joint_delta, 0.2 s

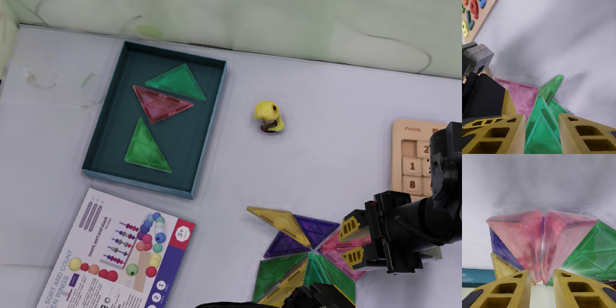R joints -2 95 52 -56 -35 73, 231 -140 53, -12 58 -81, -98 -21 -1, 16. L joints -73 84 42 -7 -10 57, 136 -118 88, 36 -58 -73, -67 39 -63, 24. Camera 56 -2 817, 35 4 -94, 11 -99 0

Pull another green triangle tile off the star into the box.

R500500500500500500501 L503495493496504499488
